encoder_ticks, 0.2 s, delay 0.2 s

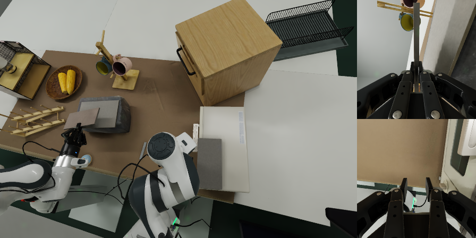R joints 56 -77 -48 -146 -45 80 27, 300 -460 191, -2 3 -100, 11 -99 -3, 34. L joints -55 -13 -16 -149 86 108 -54, 378 71 195, 96 21 -19, -15 -20 -97, 9. Camera 255 -583 921, 30 20 -93, 20 -97 -15
2690,1171,1499,381,1540,2954,2356,34,1422,1898,1861,349,3026,3274,1429,9

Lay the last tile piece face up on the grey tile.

2726,1232,1527,324,1572,3043,2481,34,1407,2030,1823,405,3098,3145,1415,0
